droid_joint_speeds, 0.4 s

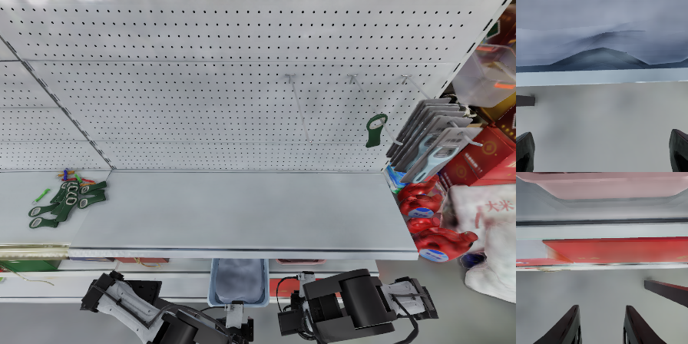R joints 100 139 42 1 29 102, 41 -164 -170, 49 -1 -87, 0 -100 1, 29. L joints -112 163 79 -19 -29 -116, -40 79 -246, 52 -1 -85, 1 -100 2, 87. Camera -90 -6 726, 62 1 -79, 2 -100 0

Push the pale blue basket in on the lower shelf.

[0.00, 0.00, 0.00, 0.00, 0.00, 0.00, 0.69, 0.00, 0.00, 0.00, 0.00, 0.00, -0.01, 0.10]
